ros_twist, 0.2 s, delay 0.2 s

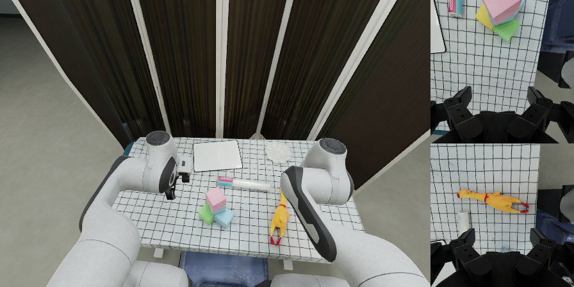R 331 -257 321, 1 1 -100, -100 3 -1, 85. L 338 235 309, 2 1 -100, -100 -7 -2, 85. Camera -44 38 1094, 62 4 -78, 7 -100 0

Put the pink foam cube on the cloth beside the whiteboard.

right_twist: {linear: {x: 0.000, y: 0.000, z: 0.000}, angular: {x: 0.00, y: 0.00, z: 0.00}}
right_gripper: {position: 0.085}
left_twist: {linear: {x: 0.026, y: -0.180, z: -0.081}, angular: {x: 0.00, y: -0.02, z: 0.58}}
left_gripper: {position: 0.085}
